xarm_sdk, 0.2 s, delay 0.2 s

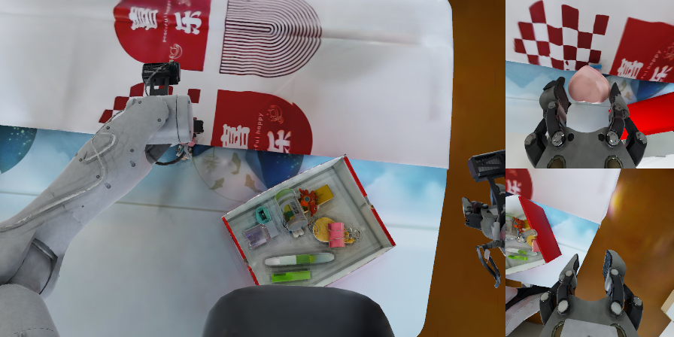R 377 -355 193, 48 15 -87, 29 -96 0, 46. L 486 203 90, 19 2 -98, 15 -99 1, 74. Camera 189 32 1287, 19 2 -98, 8 -100 0
right.set_servo_cartesian([377.0, -354.9, 192.5, -180.0, -29.9, 17.0])
right.set_gripper_position(325)
left.set_servo_cartesian([486.1, 203.5, 90.3, 179.6, -11.0, 8.5])
left.set_gripper_position(522)

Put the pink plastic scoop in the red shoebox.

right.set_servo_cartesian([377.2, -354.9, 192.5, -180.0, -30.0, 17.0])
right.set_gripper_position(323)
left.set_servo_cartesian([435.3, 156.4, 152.7, 180.1, -8.5, -12.1])
left.set_gripper_position(232)
